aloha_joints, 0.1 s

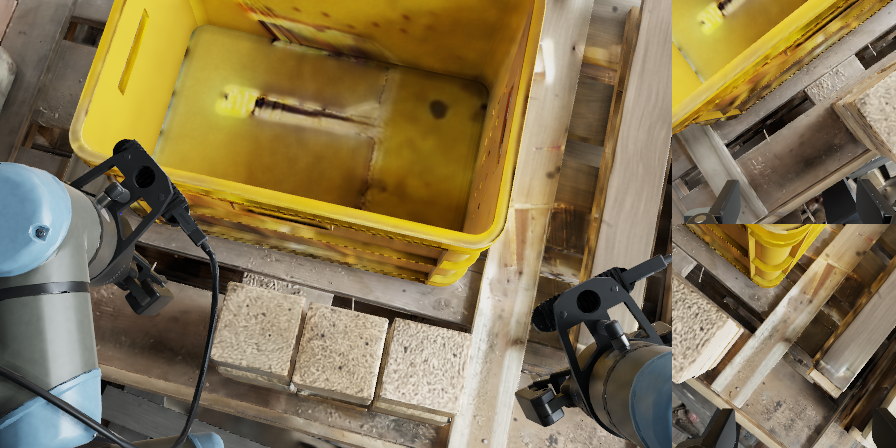R joints -42 -46 -119 -96 81 7, 281 -230 338, 24 1 -97, 64 -76 15, 88. L joints -67 -48 -118 -95 87 57, 274 235 341, 17 0 -99, -56 -82 -9, 77. Camera 129 -19 1151, 27 7 -96, 25 -97 0
[-1.168, -0.836, -2.059, -1.661, 1.526, 0.996, 0.88, -0.726, -0.806, -2.080, -1.677, 1.412, 0.119, 1.00]

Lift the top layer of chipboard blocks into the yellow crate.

[-1.374, -0.845, -2.110, -1.722, 1.584, 1.041, 0.82, -0.542, -0.800, -2.148, -1.709, 1.478, 0.038, 1.00]
